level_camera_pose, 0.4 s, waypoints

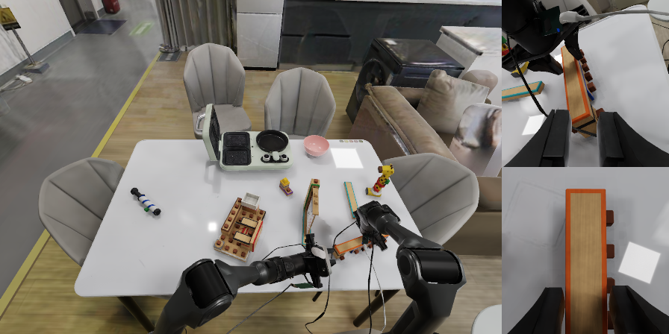R 454 817 433, 37 92 13, 34 -1 -94, 31. L 272 760 333, 88 34 33, 13 50 -85, 17. Camera 875, 2 73 69, 100 -2 0
R613704358537592513534499406031 L568690333588534533513550415017

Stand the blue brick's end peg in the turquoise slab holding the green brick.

R613704358536592513534500406044 L568690334588533533513550415018
